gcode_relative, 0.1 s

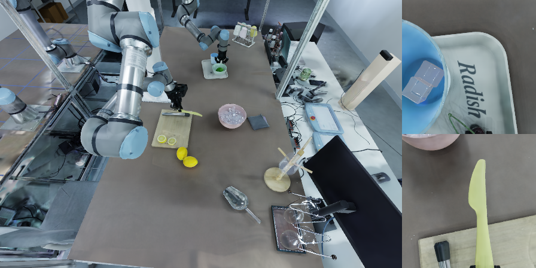R 233 -352 168, 27 -4 -96, -18 -98 -1, 21. L 515 389 21, -1 10 -99, 100 7 0, 19. Camera 418 -1145 1008, -3 58 -81, 100 7 1

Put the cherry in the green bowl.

T1 G91 G1 X0.0 Y0.0 Z0.0 A0.0 B0.0 C0.0 S0.0
T2 G91 G1 X0.0 Y0.0 Z0.0 A0.0 B0.0 C0.0 S24.0
